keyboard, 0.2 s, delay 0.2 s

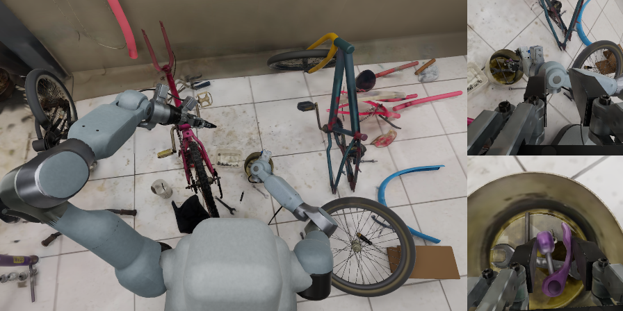R 176 1383 446, 16 91 38, 92 0 -38, 33. L -78 842 426, 76 64 10, 57 -58 -58, 22. Camera 1463, 0 94 34, 100 0 0

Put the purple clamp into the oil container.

R> f7 e1 x33
